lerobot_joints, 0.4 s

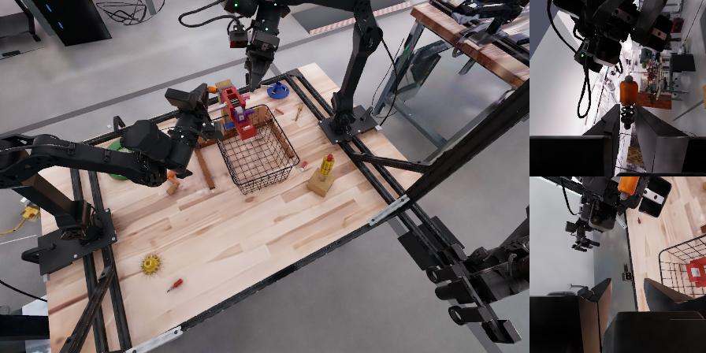R joints -24 90 103 -75 -54 13, 5 -102 356, -63 57 -52, 59 -8 -80, 28. L joints -14 96 58 65 -56 113, 39 13 361, 69 -68 25, 18 -17 -97, 12. Camera -445 102 774, 44 -23 -87, -46 -89 1
{"right_j1.pos": -23.6, "right_j2.pos": 90.1, "right_j3.pos": 102.5, "right_j4.pos": -74.6, "right_j5.pos": -53.9, "right_j6.pos": 12.8, "right_grip.pos": 35, "left_j1.pos": -13.7, "left_j2.pos": 95.8, "left_j3.pos": 57.5, "left_j4.pos": 65.4, "left_j5.pos": -56.4, "left_j6.pos": 113.1, "left_grip.pos": 15}

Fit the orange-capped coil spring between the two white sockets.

{"right_j1.pos": -38.8, "right_j2.pos": 106.1, "right_j3.pos": 119.5, "right_j4.pos": -85.6, "right_j5.pos": -73.7, "right_j6.pos": 16.5, "right_grip.pos": 36, "left_j1.pos": -13.7, "left_j2.pos": 95.8, "left_j3.pos": 57.5, "left_j4.pos": 65.4, "left_j5.pos": -56.4, "left_j6.pos": 113.1, "left_grip.pos": 0}
